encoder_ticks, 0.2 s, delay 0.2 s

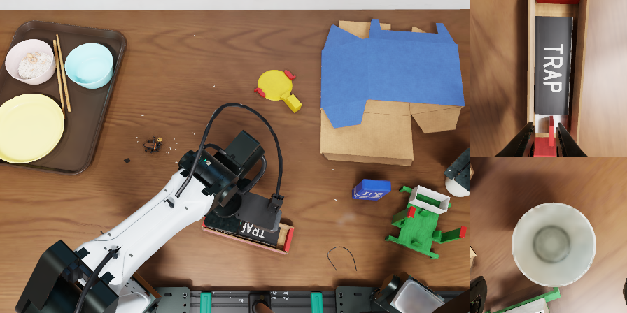R joints -35 73 46 -34 4 6, 241 -440 126, 35 -34 -87, -68 -73 1, 90. L joints -42 84 57 -57 14 65, 173 49 111, -8 -24 -97, -96 28 1, 13. Camera 18 52 908, 33 1 -94, 0 -100 -1
1655,2880,2570,1666,2090,2117,90,1574,3003,2693,1399,2208,2785,13

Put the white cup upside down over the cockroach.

1645,2990,2559,1778,2082,2101,90,1574,3003,2693,1399,2208,2785,13
